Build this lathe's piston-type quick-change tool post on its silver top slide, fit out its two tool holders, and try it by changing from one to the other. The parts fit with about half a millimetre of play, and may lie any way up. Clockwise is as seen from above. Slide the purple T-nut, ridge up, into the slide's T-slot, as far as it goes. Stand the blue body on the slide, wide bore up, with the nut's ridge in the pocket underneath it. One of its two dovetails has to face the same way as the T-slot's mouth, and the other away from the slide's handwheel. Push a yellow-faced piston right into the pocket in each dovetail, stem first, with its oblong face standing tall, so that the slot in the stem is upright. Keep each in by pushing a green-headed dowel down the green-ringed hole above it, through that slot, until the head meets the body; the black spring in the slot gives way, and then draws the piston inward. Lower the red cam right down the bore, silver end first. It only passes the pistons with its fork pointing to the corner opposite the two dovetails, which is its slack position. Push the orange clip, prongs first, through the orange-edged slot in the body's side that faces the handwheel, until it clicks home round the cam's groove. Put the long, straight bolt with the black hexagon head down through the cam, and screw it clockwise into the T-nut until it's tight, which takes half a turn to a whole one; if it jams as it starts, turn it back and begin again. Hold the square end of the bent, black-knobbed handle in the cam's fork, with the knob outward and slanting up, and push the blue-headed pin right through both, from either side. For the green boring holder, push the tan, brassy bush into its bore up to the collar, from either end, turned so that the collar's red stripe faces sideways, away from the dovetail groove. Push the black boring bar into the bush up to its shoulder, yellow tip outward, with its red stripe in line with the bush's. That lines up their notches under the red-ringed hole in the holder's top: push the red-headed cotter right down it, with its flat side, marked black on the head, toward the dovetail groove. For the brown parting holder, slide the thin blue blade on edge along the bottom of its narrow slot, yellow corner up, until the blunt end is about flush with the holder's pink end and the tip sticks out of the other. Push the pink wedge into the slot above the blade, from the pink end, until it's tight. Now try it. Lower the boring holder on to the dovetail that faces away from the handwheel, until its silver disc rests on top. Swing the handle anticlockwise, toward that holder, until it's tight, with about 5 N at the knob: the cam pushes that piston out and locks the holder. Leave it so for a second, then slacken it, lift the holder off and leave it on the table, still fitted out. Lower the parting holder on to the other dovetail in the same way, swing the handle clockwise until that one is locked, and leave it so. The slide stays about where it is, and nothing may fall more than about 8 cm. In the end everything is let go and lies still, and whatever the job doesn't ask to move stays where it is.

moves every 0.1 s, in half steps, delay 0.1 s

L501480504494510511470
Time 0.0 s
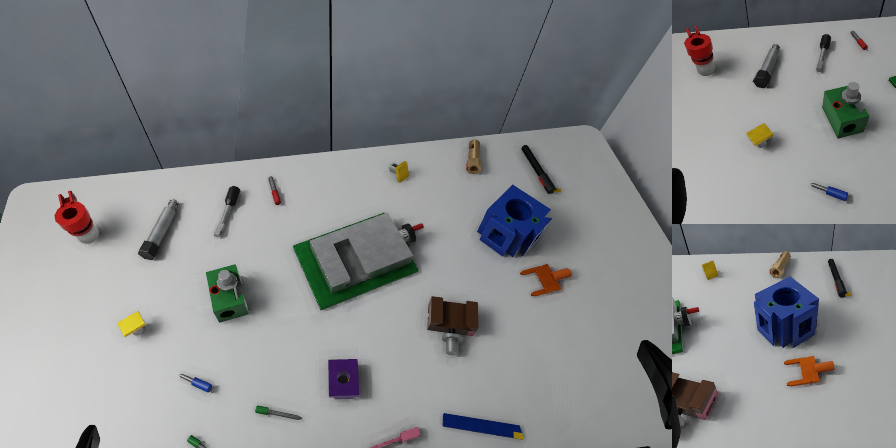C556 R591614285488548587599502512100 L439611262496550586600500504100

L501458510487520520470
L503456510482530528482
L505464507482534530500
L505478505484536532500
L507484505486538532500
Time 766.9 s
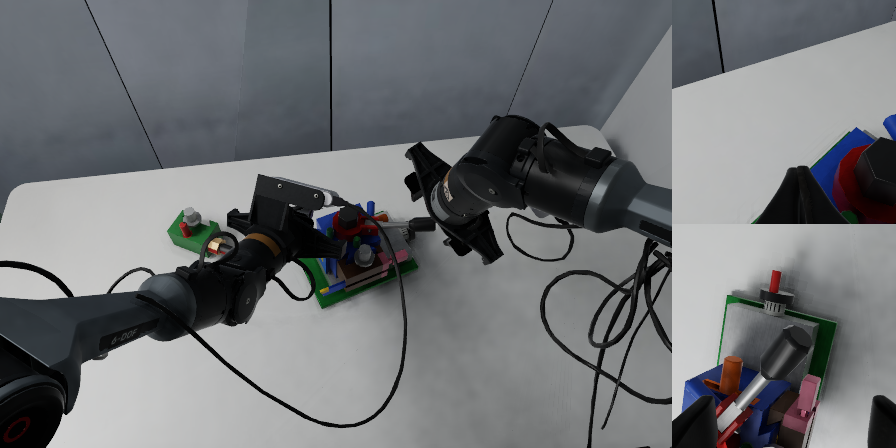C556 R537634335494593537556534424066 L494642343534548581593493465000

L526514489514508504500
L523512491512508504500
L521512491512506502500
L521512491510506501500
L521512491510508501500
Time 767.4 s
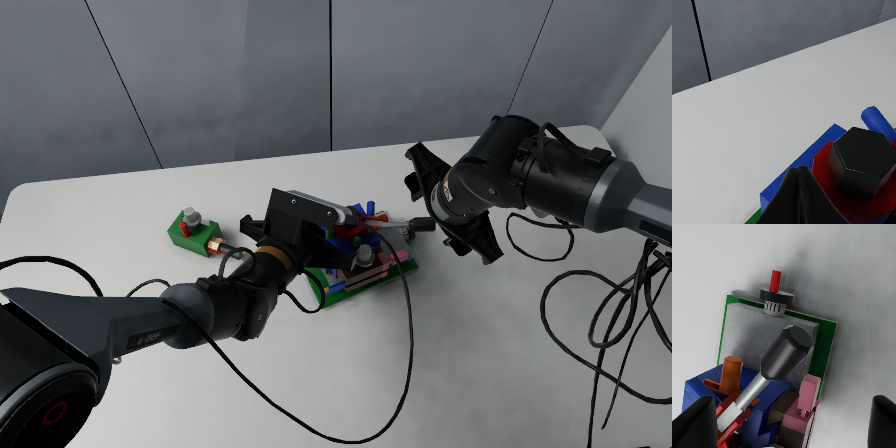C556 R537634335494593537556534424066 L498645342537543582592496461000

L517508492508506503500
L513506494508504503500
L509504493506504503500
L507504495
L505504495
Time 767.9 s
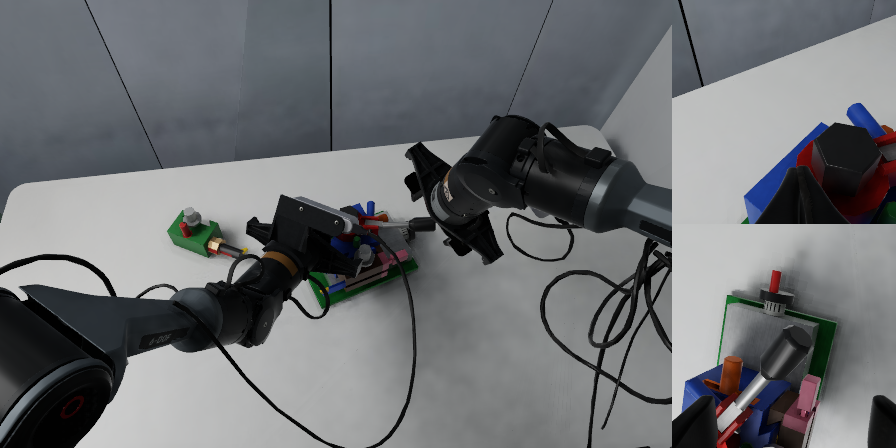C556 R537634335494593537556534424066 L500645342539542582591498458000

L505504495
L504504497
L504502497
hold
hold
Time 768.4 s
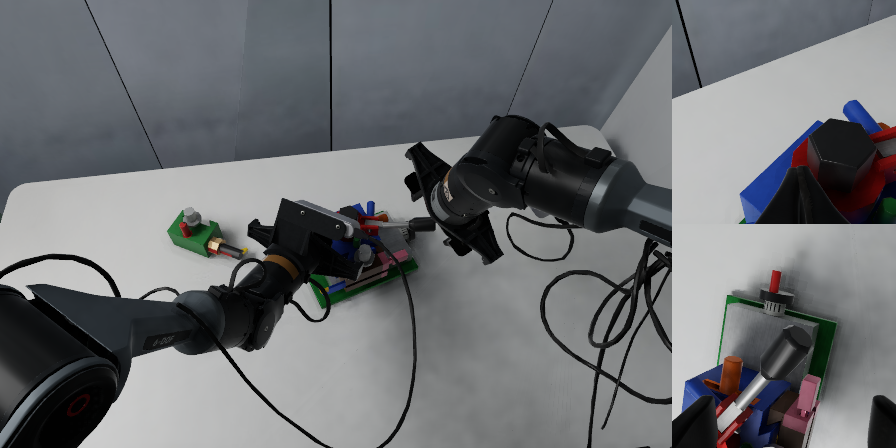C556 R537634335494593537556534424066 L500646341539541583591499458000

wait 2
L501502504
L501504508
L501506508
L501504508
L501502508
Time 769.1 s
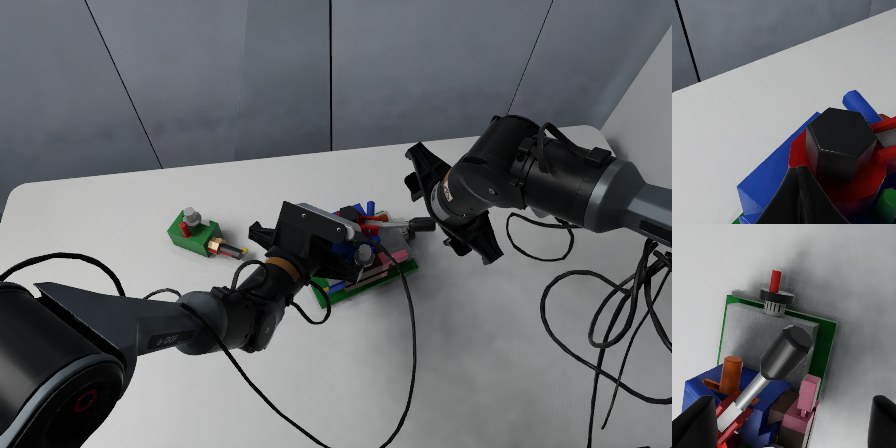C556 R537634335494593537556534424066 L500648341539542582591499458000

L501500508
L501500508
L501500506
L499504504500498498500
L498508502498498500500
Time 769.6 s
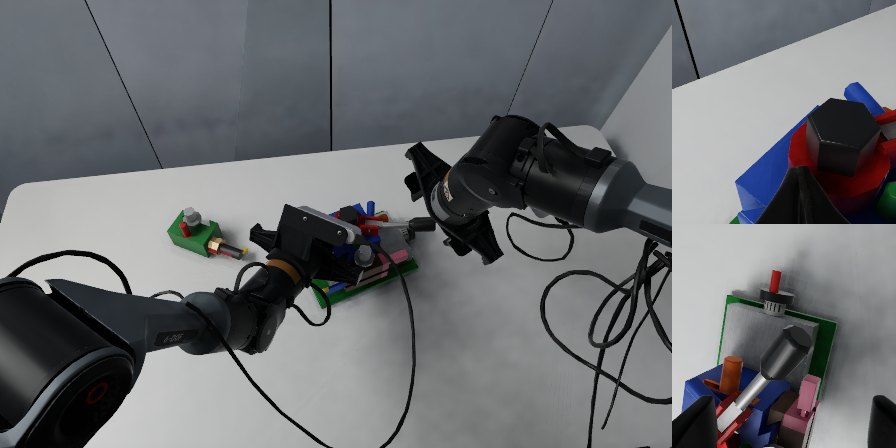C556 R537634335494593537556534424066 L501649341539541582590500457000

L498510500496500499500
L498514498494500501500
L496520497492500501500
L497524496492500503500
L497522496492500503500
L497522496492500503500
L497522496492500503500
L497522496492500503500
L497522496492500503500
L496520497492500501500
L497520496492500501500
L497518496494500501500
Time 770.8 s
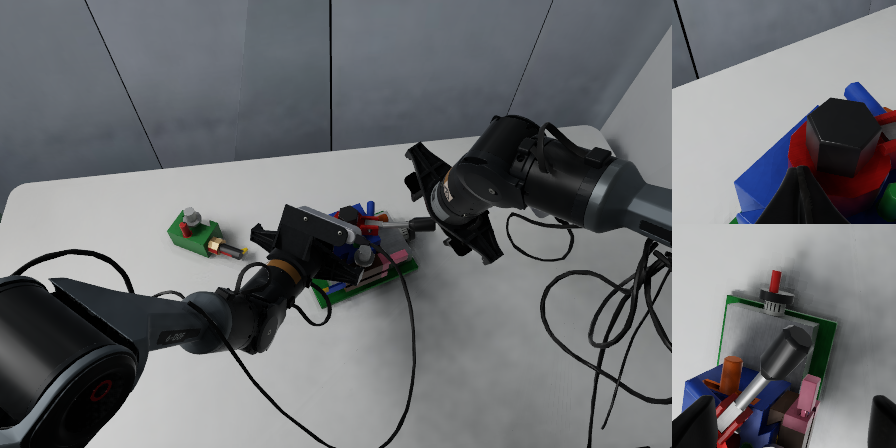C556 R537634335494593537556534424066 L501650341539541582590499457000

L497516496494500503500
L497514496
L497514494
L497514494
L497514494
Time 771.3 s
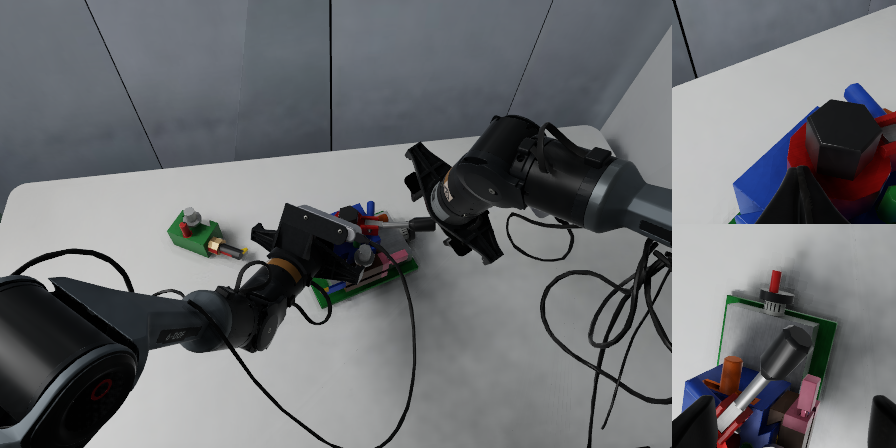C556 R537634335494593537556534424066 L501650341539542582590499457000

L495514495
L495512495
L495512495
L497512494
L497512494
L498500498500500500500
L500488502504500499500
L501482504506498497500
L501476504506498497500
L498466502506498497500
L496460497
L490440483506500497500
L482424469506498497500
L471400448511498495540
L466374435515498494540
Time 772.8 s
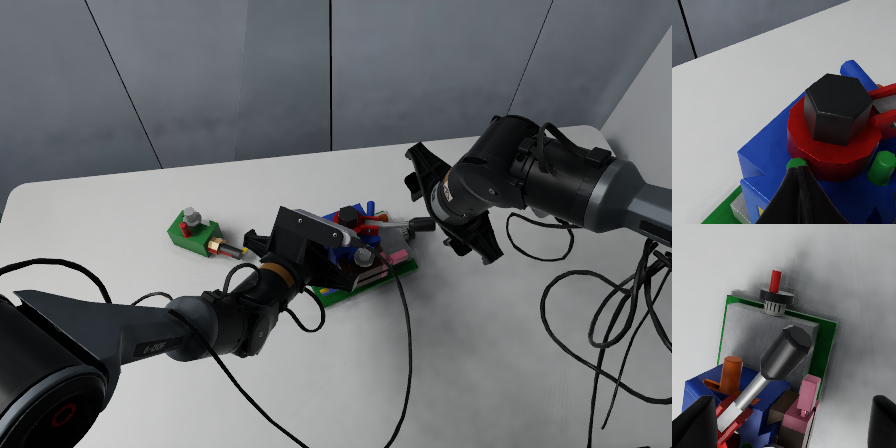C556 R537634335494593537556534424066 L498648336538548579590499457005

L465374431517498492540
L466382435517498492540
L479412463517498492526
L490434487517498492511
L497446504517496492500
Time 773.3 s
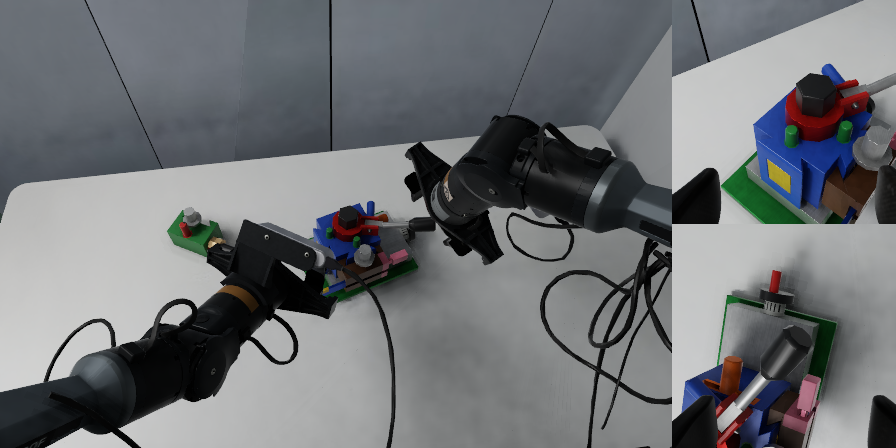C556 R537634335494593537556534424066 L492635322539548579590499457070

L501448510517496492500
L503448510517498492500
L502448512517498492500
L502454512515498492500
L503466510513498494500
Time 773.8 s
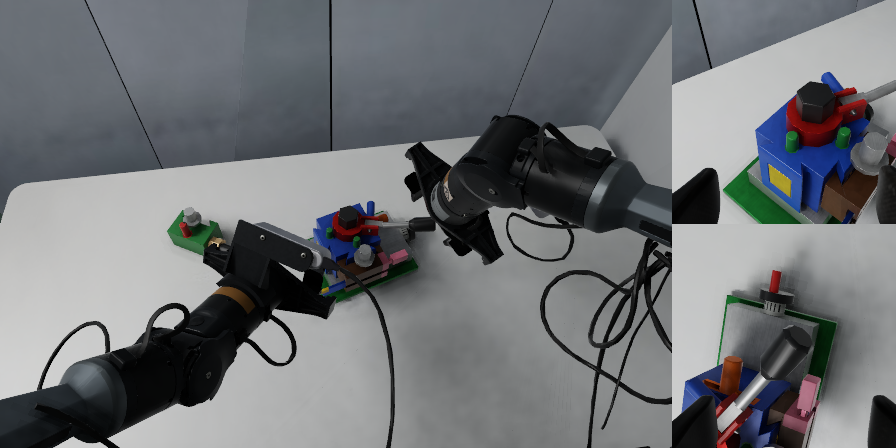C556 R537634335494593537556534424066 L491632322539545580590499457070

L501478508509498495500
L501486504
L502494502
hold
hold
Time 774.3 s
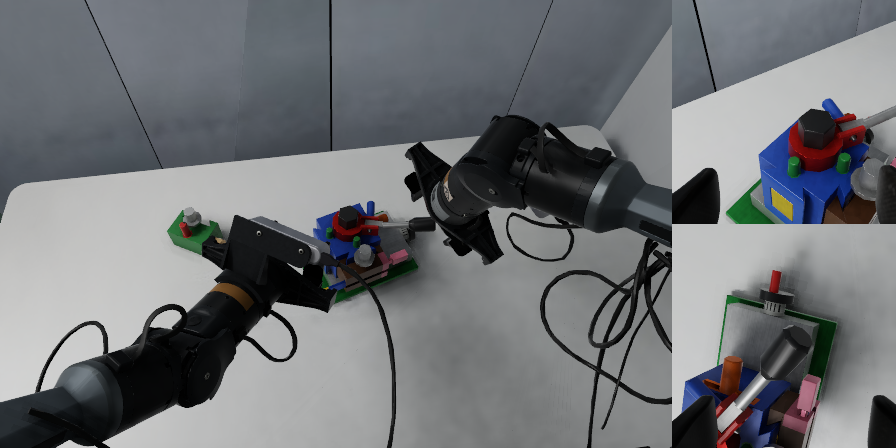C556 R537634335494593537556534424066 L492628323539540583591499458070

hold
hold
R493500509505490495481 L510478485494508499500
R486502516510480489481 L522454469488516496500
R481504522512476487490 L527448461486520496500
R477502521514472486500 L521448450484522500500
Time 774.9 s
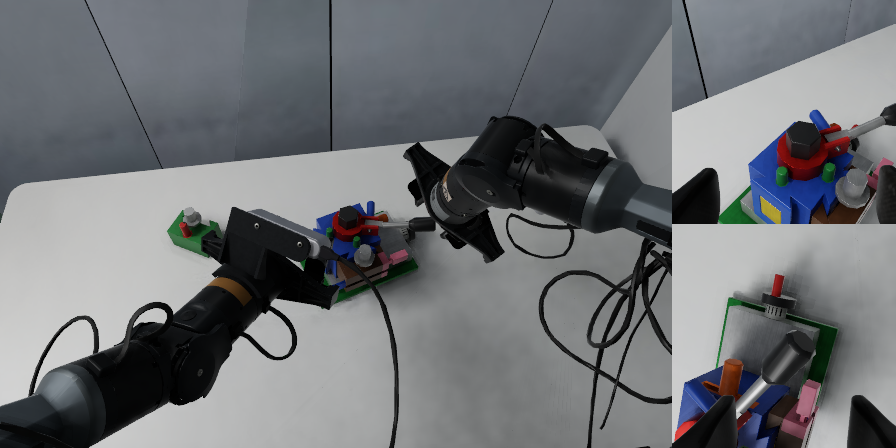C556 R537635336495592538560533427048 L494623321543540581589496454070

R477500519516472486500 L512450443483520504500
R480496517516472486500 L503452444483518506500
R480496513516472486500 L489454444485514508500
R481496508514470486500 L475456442484510512500
R483498504514472486500 L469460445486506514500
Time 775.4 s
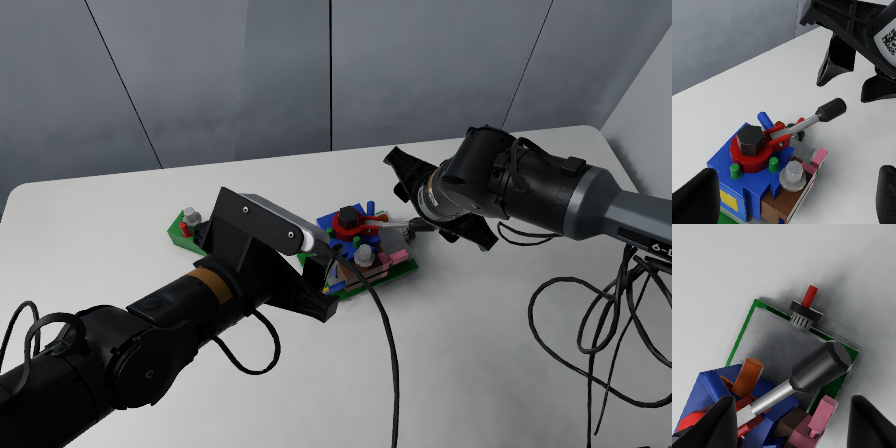C556 R533634339496589546575534442048 L496610311553546571582491444070

R486500502514470484500 L456464448486500514500
R486498502514470484500 L446466450488498517500
R486494502514472486500 L446472452488496515500
R482492502514472486500 L438474453490492517500
R480490499514470486500 L429476456490488517500
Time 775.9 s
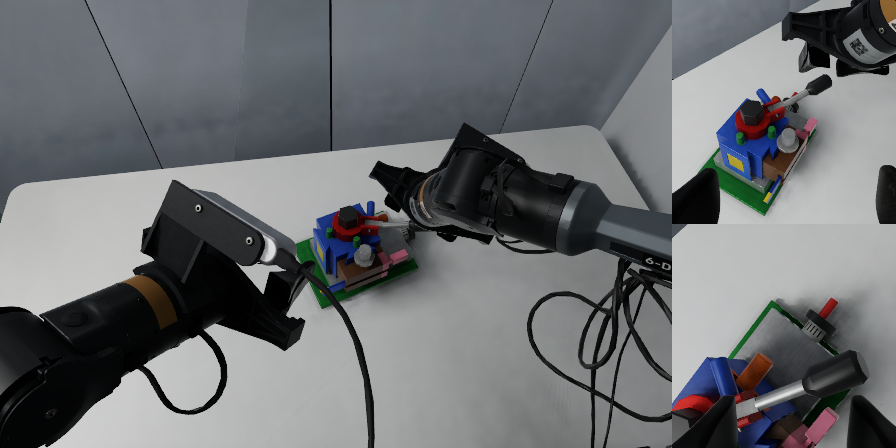C556 R531634339496585552587529460048 L488599300551554567582494443070

R482490500514470486500 L431478461490486515500
R476490501516466484500 L451490475492490511500
R471488502518464482500 L471502490495494507500
R461488505521460481500 L484508500497496506500
R455490506521458481500 L488508500497496506500
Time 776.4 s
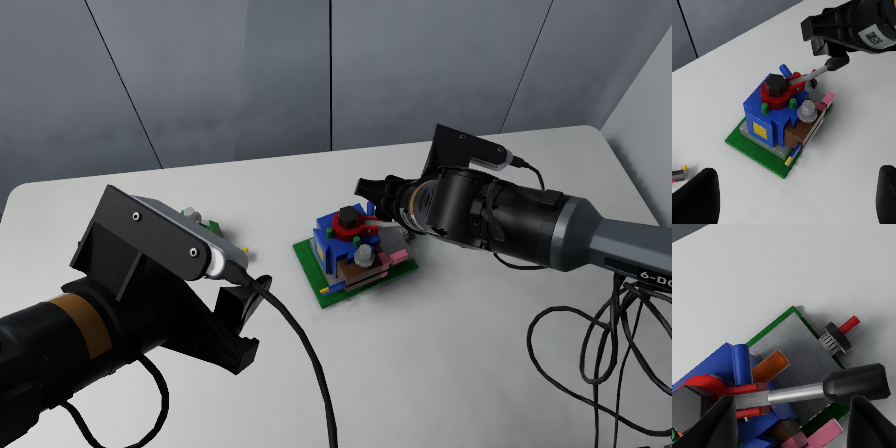C556 R527633339493580559596522482048 L480595294545559567584497447070

R448496509521458481500 L488508500497496504500
R442502510519458478500 L490508501
R436506514519458478500 L492506501
R427506517521458479500 L494506499
R419506519521456481500 L496504499
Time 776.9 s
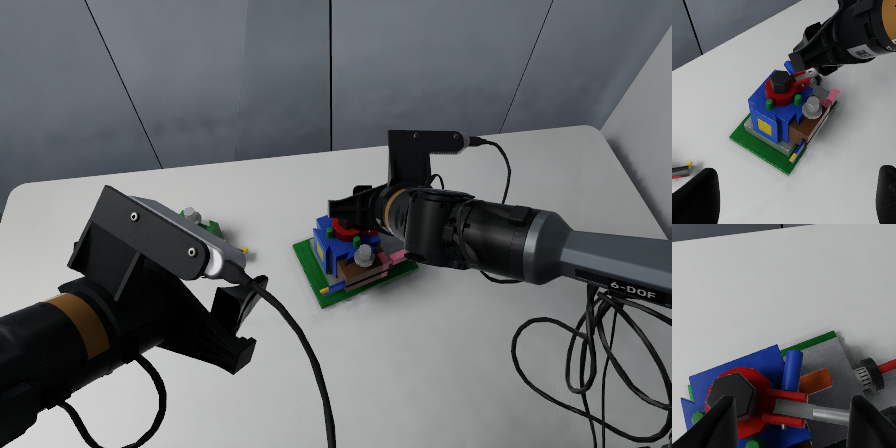C556 R517633341486574566599509511048 L479595294543560568585498447070

R413510519521456481500
R409516518521458481500
R407520518521458481500
R432514511514470488500
R432516509514470488500
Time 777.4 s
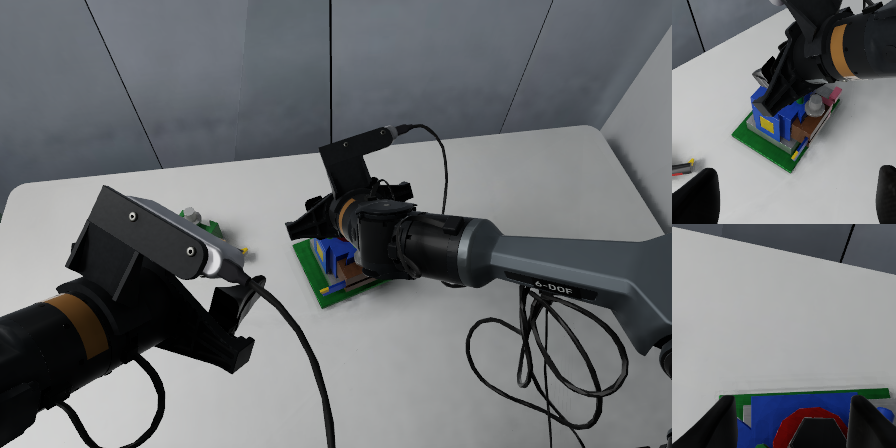C556 R502637345477568569592493538048 L479595294543560568585498448070

R426520510514470488500
R434518509513472490500
R430526507514470488500
R427532506514470486500
R433528505514472488500
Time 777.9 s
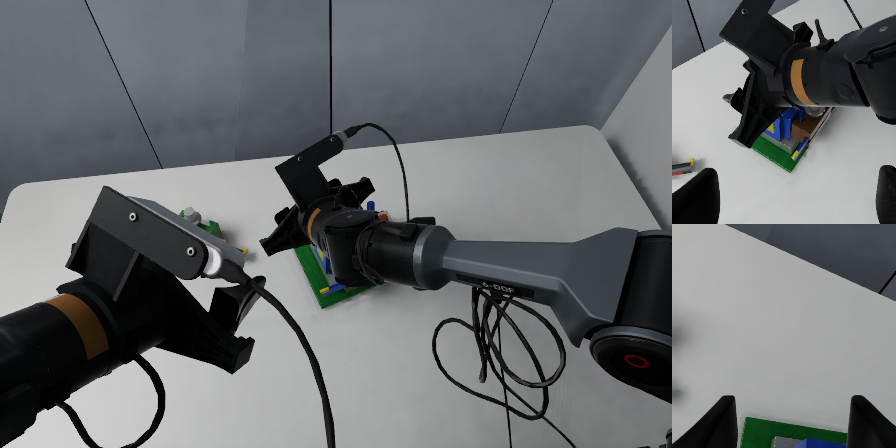C556 R490643347470565570583482553048 L479595294543560568585498448070

R429534501514470488500
R428538498514468488500
R436532500511472489500
R434538493512470487500
R431542491514468486500
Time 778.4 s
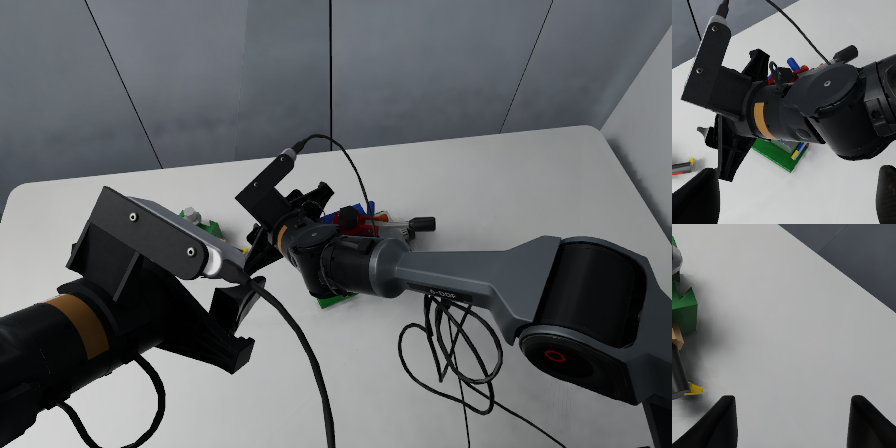C556 R477651347463563568569470566048 L479595294543560568585498448070

R441536492512472487500
R443536486512472487500
R447532487511474489500
R450530485511474491500
R461522487509480493500
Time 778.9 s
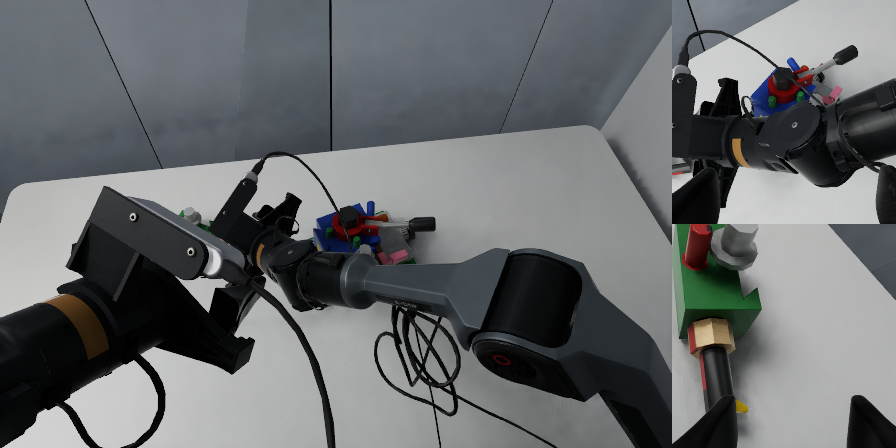C556 R467660346457563565553460575048 L479595294543560568585498448070

R467516488509482495500
R471512488509484495500
R473510488506486497500
R476508487504488497500
R477506489504488497500
